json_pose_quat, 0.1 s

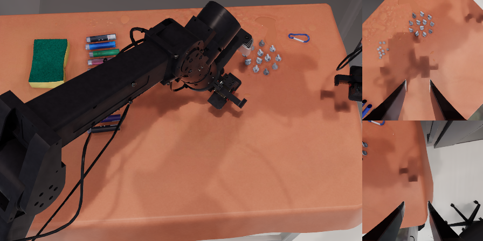R 337 -359 103, 15 -3 -99, -16 -99 0, 39. L 388 -81 88, 28 -28 -92, -71 -70 0, 40. Camera -31 -9 850, 42 -2 -91, -4 -100 0
{"right": {"position": [0.337, -0.359, 0.103], "rotation": [0.007, 0.994, -0.081, 0.078], "gripper": 0.039}, "left": {"position": [0.388, -0.081, 0.088], "rotation": [0.075, 0.904, -0.377, 0.186], "gripper": 0.040}}

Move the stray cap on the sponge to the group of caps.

{"right": {"rotation": [0.008, 0.994, -0.080, 0.078], "gripper": 0.040}, "left": {"position": [0.388, -0.079, 0.091], "rotation": [0.076, 0.905, -0.375, 0.187]}}
